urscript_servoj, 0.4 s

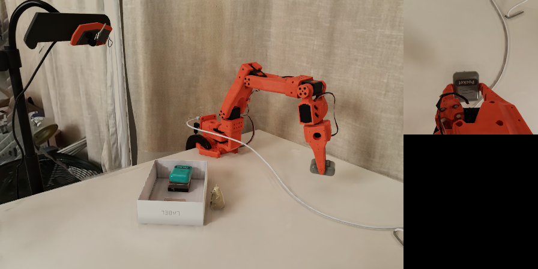R joints -10 25 -25 75 119, 270 51 63, 25 4 -97, 58 -81 12, 39. Camera 664 -474 364, -79 49 -36, 53 85 0
servoj([-0.1681, 0.4331, -0.4278, 1.3075, 2.0835])
rq_move(168)

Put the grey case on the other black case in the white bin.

servoj([0.1509, 0.5270, -0.8110, 1.5605, 2.0563])
rq_move(191)
